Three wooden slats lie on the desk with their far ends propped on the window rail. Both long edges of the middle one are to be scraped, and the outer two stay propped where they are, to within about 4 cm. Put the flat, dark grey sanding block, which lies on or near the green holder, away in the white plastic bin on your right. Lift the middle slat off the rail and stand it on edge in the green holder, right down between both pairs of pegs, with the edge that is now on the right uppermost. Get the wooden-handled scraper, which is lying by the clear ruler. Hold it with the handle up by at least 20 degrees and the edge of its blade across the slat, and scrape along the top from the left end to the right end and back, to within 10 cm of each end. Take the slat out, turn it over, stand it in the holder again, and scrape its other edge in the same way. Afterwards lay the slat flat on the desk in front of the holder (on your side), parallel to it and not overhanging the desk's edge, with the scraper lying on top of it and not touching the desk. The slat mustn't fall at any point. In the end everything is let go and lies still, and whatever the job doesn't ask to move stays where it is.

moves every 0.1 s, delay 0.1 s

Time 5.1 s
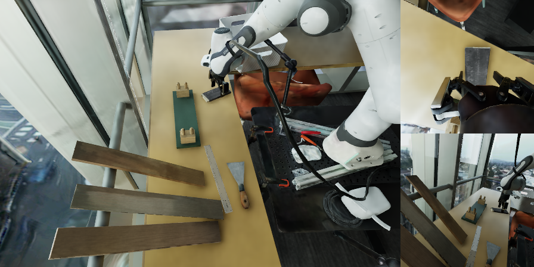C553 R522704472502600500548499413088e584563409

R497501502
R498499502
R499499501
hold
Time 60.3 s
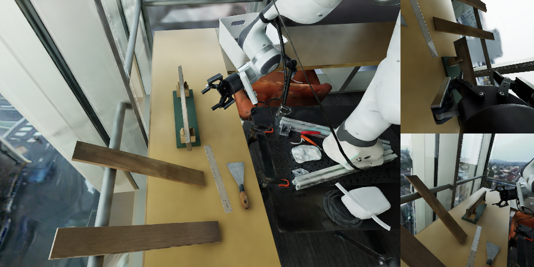C553 R501662414414535463457412518087e602539394

R458542557525518526500
R461541541518513519500
R463538528513508513500
R468530517508505508500
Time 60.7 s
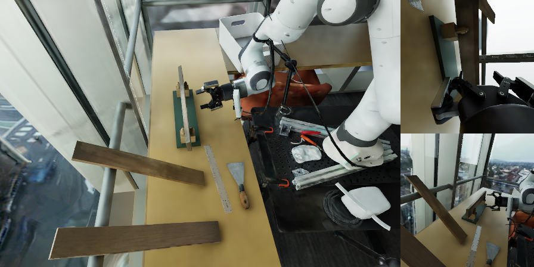C553 R492675427403519482480402504087e588553401

R473521512505503505500
R480510510504503504500
R486502509503503504500
R490498509503503504500
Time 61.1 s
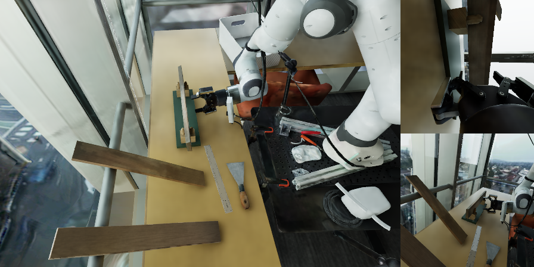C553 R486682428403517484482402500087e582561403

R492497508503503504500
R493497508503503503500
R494498507502503503500
R495499506502503503500
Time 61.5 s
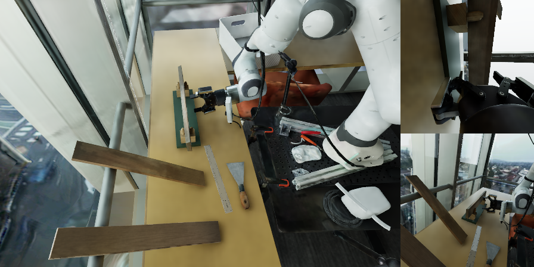C553 R485682429403517485483401499087e582562403

R497500504
R499500503
R500500502
hold
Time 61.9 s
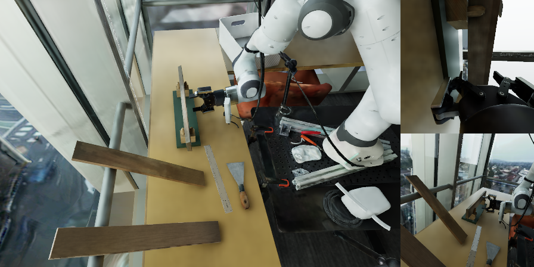C553 R484682430402515487485401498087e582562404

hold
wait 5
R494500499499499499500
R488500498
R479500497
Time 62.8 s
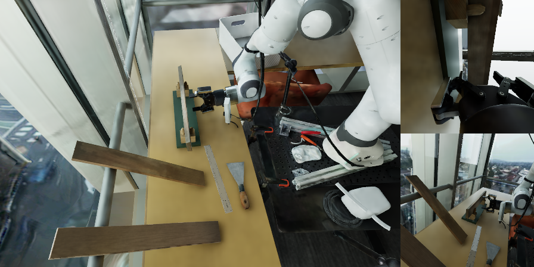C553 R483681431402514487486401498087e582563405

R473502496
R474505496499499497500
R477507496498499497500
R484508498498500497500
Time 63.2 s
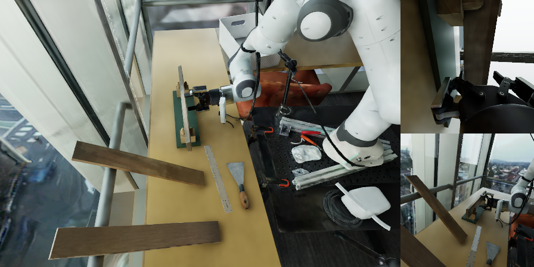C553 R477680430402513486488401497087e581564404

R491508500498500497500
R495508501498500497500
R497507501498500497500
R497506501498500497500
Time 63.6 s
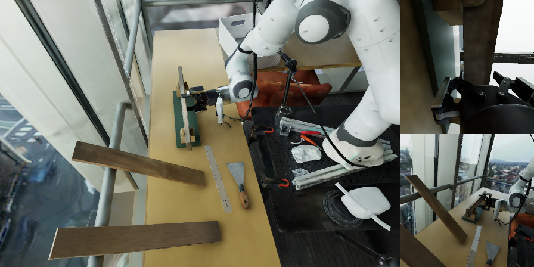C553 R475680429402513486488401497087e580565404

R497505501498500497500
R498504500
R498503499
R499502499
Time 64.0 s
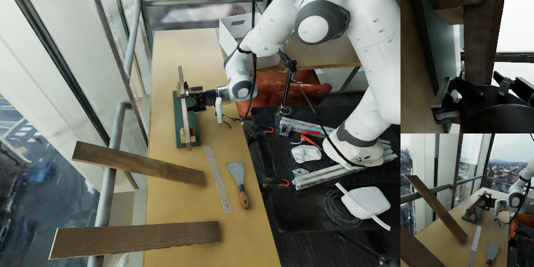C553 R474681430402514486486401499087e580565403

hold
hold
hold
hold
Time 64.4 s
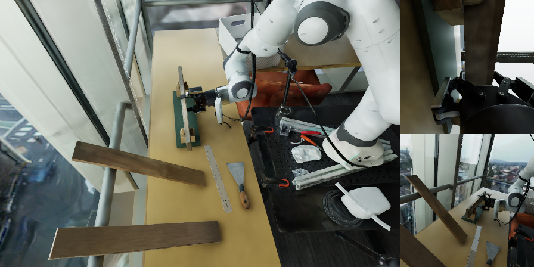C553 R474682429402515486485401499087e579565403

hold
hold
hold
R501500499500500500460
R501500499500500500460
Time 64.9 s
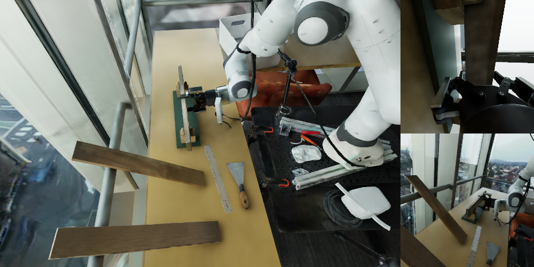C553 R474682430402515486485401499086e579565403

R501499499500500500460
R501499499500500500460
R501499499500500500460
R501499499500500500460
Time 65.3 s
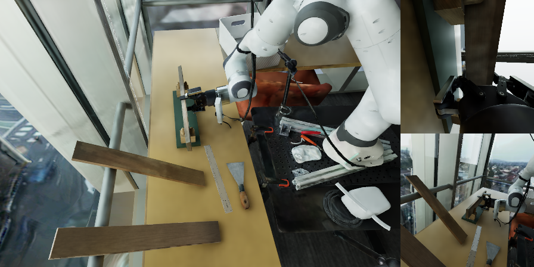C553 R474682430402515486485401499073e579566403

R501498499500500502460
R501497499500500503490
R501497499500500505490
R501496499500500506490
R500494499499500507490
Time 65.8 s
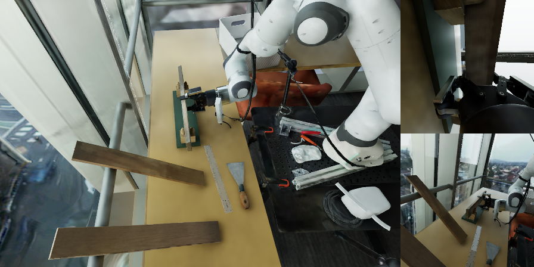C553 R474682430402515486485401499073e579566403

R500493499499501508490
R500489499499501507490
R500484499500501506490
R500480499500501506490
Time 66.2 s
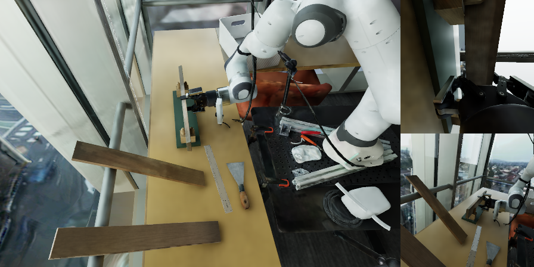C553 R474681430402511485489401500073e579567403

R500475499500501506490
R500471500500501506490
R500466501500501506490
R500458501500501505490
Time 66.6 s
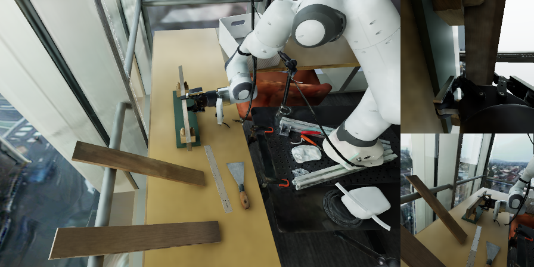C553 R474681429402510485490401500073e579567403

R501451501500501505490
R501450501500501505490
R501451500500501504490
R502459500500501504490
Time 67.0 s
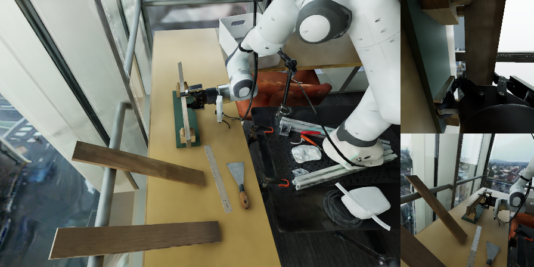C553 R474675429401508485492400499073e580564403

R502468500
R503476499
R503481500
R502481500
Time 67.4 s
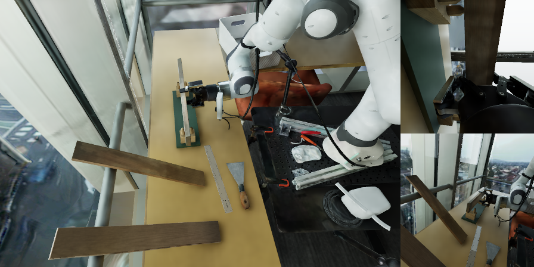C553 R474671429401507486493400499073e582560402

R502481500
R501481500
R501485500
R501490500
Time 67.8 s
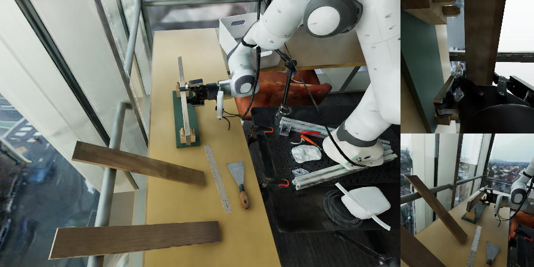C553 R474667429401506486494400499073e583559401

R501497500
hold
R500504501
R499504501
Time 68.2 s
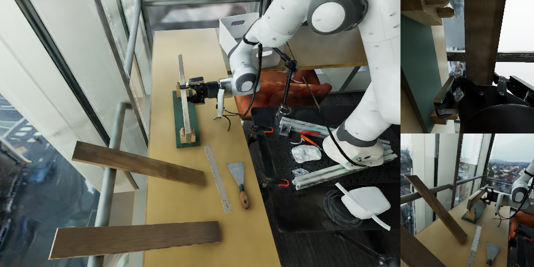C553 R475665429401505486495400499073e584557401

R498503502
R498502502
R498502502
R498502501
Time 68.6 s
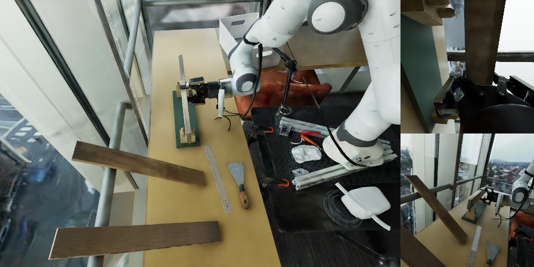C553 R475665429401505486495400500073e584557401

R498502501
R498502500
R497502501
R497502501
R498501501
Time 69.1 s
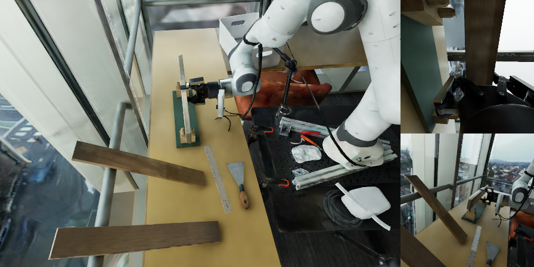C553 R475666429401505486495400500073e584557401

hold
hold
hold
hold
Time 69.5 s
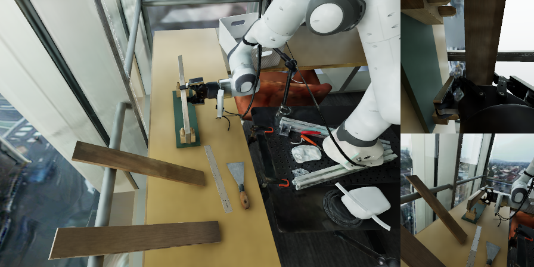C553 R474666430401505486495400500073e584558401

hold
R501491500
R501482500499500500490
R505462501493500499490
R509444502486500499490
R518422503474501498490
R527409502464501497490
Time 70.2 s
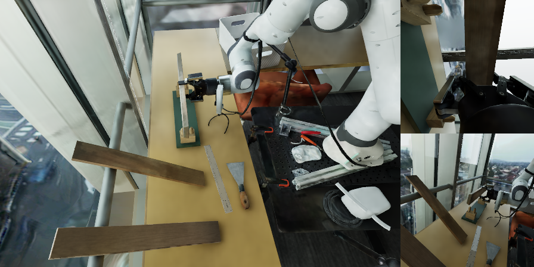C553 R473658431401502486497400508073e587554401

R535410501457501495490
R539415498452501494490
R539431495450500492490
R537445492449499491490
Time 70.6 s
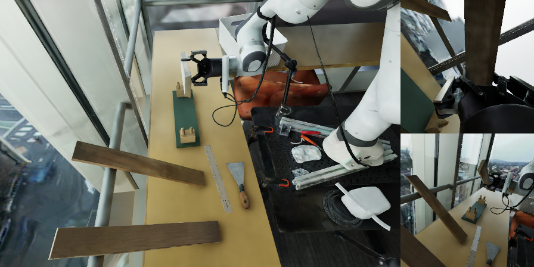C553 R478633434401497487496412548073e600541397

R532461491448499491490
R527471492448499491490
R521481492448499491490
R517487493448499491490
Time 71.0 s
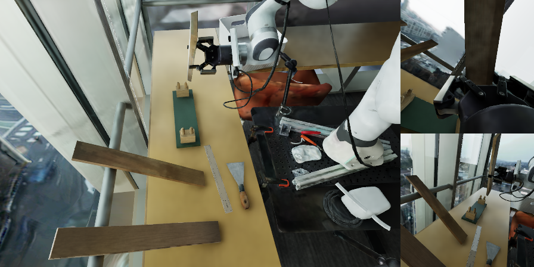C553 R485620435401496488491447585073e611533393

R513492493448499491490
R511495494448499491490
R508499494448499491490
R506501494448499491490
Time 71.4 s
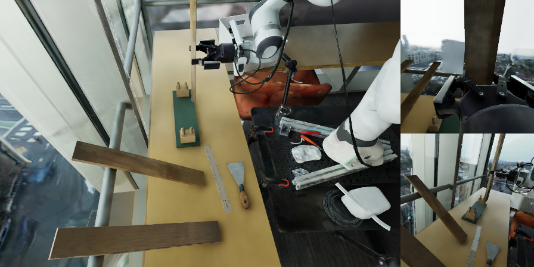C553 R487619434401497488489497599073e613532391

R503505495448499491490
R500509495448499491490
R495517496447499491490
R491526496447500491490
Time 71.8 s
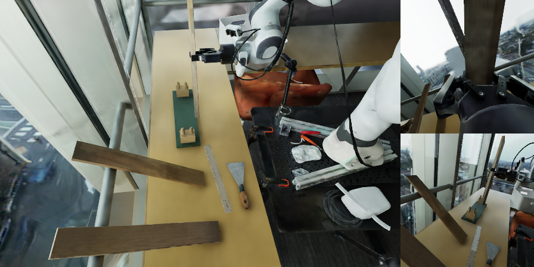C553 R486620434401498488489547588073e613532392

R484538497447500492490
R478547499447500493490
R472561500447500495490
R469572501447499497490e451550543
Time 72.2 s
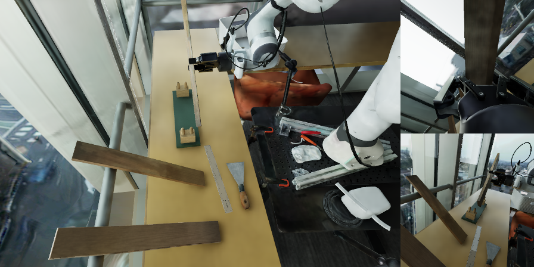C553 R484630431401500488494585553073e607536395

R470579502454500498490e450558546
R473581503460500500490
R479572505472500500490
R483562505481500501490
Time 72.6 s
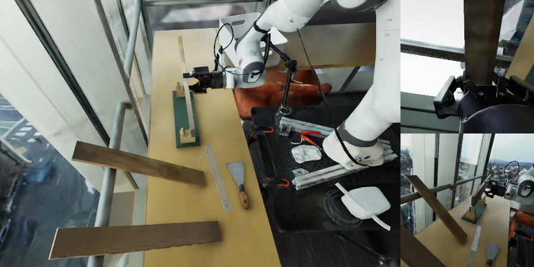C553 R477652430401497488496599512073e595549406

R488544504490500501490
R490529503494500501490
R492514502497500500490
R494504501
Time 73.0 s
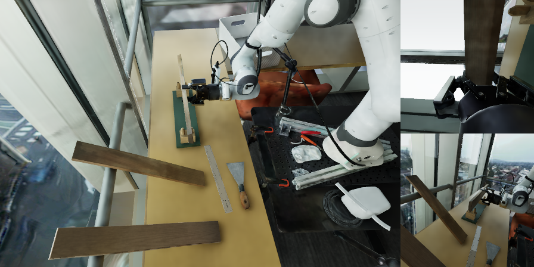C553 R475666432401496489495600501073e588561413

R496499500
R497498499
R498499498
R499500497
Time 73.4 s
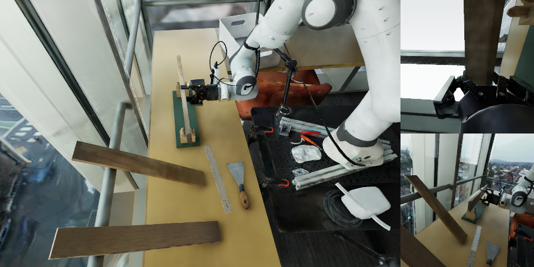C553 R474667432401495489495600500073e587563413

R500501498
hold
hold
hold
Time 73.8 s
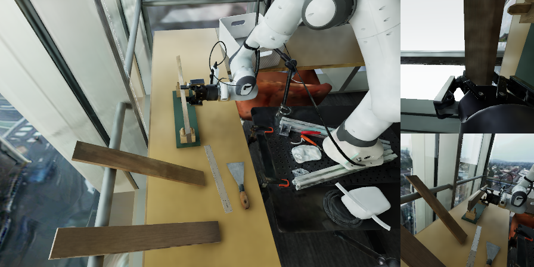C553 R474667432401495489495600499073e587563413

hold
hold
hold
hold
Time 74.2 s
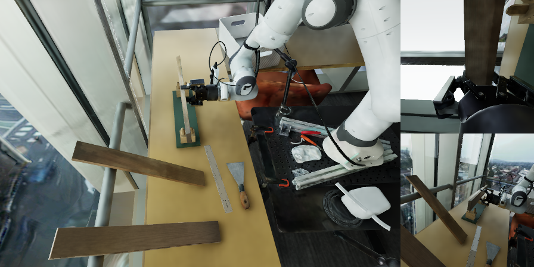C553 R474667432401495489496600499073e587563413

hold
R499502498500501500490
R497505498
R497508498
R498511499499501500490
R500513500
